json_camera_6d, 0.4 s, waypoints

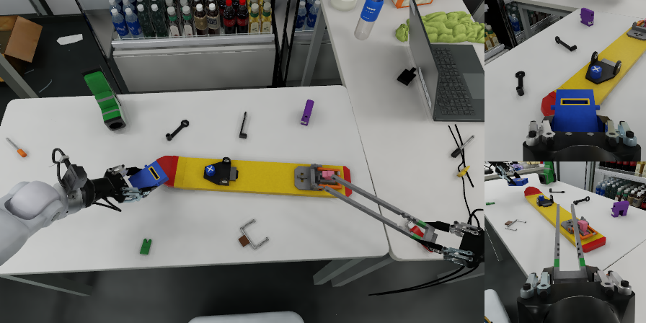R 436 171 782, -73 -18 66, 54 -74 40, 48. L -256 49 891, 59 -11 80, 60 72 -34, 60. Camera 896, 0 -47 -88
{"right": {"position": [0.436, 0.171, 0.782], "rotation": [-0.419, -0.649, -0.636, 0.542, -0.740, 0.398], "gripper": 0.048}, "left": {"position": [-0.256, 0.049, 0.891], "rotation": [0.537, -0.682, -0.496, 0.599, 0.723, -0.345], "gripper": 0.060}}

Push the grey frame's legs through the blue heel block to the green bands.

{"right": {"position": [0.419, 0.182, 0.768], "rotation": [-0.440, -0.617, -0.652, 0.479, -0.776, 0.411], "gripper": 0.034}, "left": {"position": [-0.198, 0.046, 0.883], "rotation": [0.590, -0.593, -0.547, 0.457, 0.805, -0.379], "gripper": 0.046}}
